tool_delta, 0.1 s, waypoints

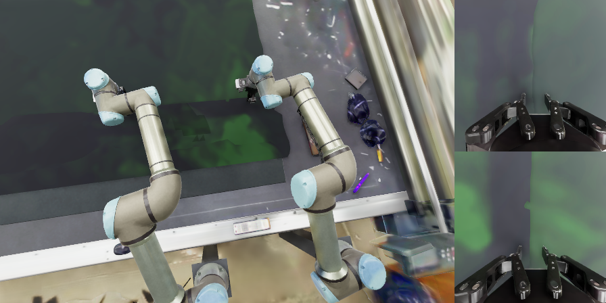R 194 1031 520, -2 99 10, -14 -10 98, 50. L -410 1032 431, -1 100 10, -15 -10 98, 48. Camera 1057, 8 98 20, 100 -8 0

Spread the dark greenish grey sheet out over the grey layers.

R499500502499500499450 L500500503500501500452
